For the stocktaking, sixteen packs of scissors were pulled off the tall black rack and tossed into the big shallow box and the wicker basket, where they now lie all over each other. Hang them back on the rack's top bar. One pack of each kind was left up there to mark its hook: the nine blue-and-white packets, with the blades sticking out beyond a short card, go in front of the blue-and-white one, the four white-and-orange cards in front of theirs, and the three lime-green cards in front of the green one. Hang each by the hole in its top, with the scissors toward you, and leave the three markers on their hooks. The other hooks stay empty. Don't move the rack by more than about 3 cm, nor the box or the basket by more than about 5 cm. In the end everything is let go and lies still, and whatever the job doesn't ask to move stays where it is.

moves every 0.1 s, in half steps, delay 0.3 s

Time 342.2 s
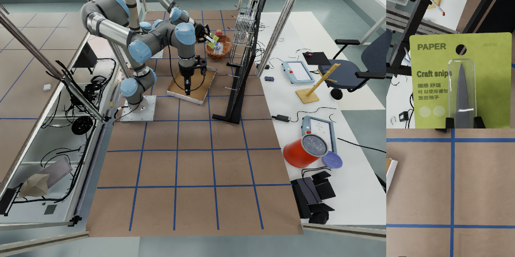C561 R487663399500600500500500400088 L526670531584555503452577458017

L474474484486496490490
L486484492492498496490
L492490496
L496494498
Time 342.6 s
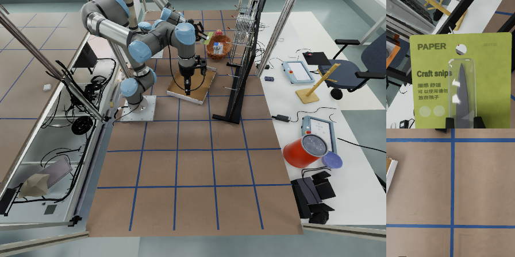C561 R487663399500600500500500400088 L518663525588547499460574446017

L498496498
hold
hold
hold
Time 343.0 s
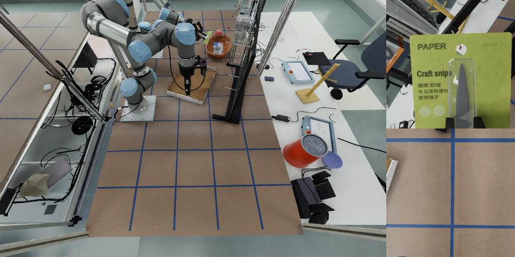C561 R487663399500600500500500400088 L517662525589546499461573444017

L506492490498500498490
L521474466488498492490
L543446425474496484490
L564418379456494477490
L579392335437492471490
L584374298421492465490
